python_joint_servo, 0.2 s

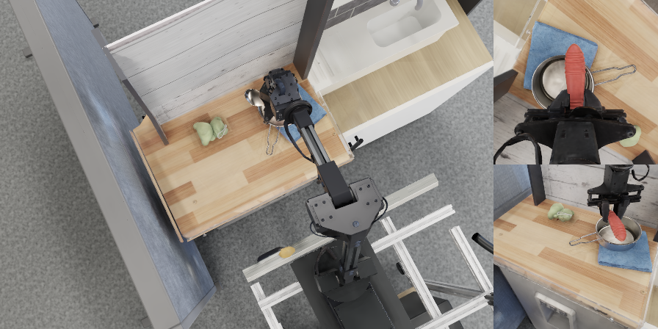R joints -8 21 7 4 63 -45, 353 -44 73, 1 1 -100, -55 83 0, 21. Camera 128 138 1053, 15 -7 -99, -46 -89 0
arm.servo_j([-0.134, 0.358, 0.117, 0.078, 1.100, -0.782])
arm.gripper.move(0.021)

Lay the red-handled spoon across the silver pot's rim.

arm.servo_j([-0.166, 0.396, 0.101, 0.076, 1.089, -0.805])
arm.gripper.move(0.000)
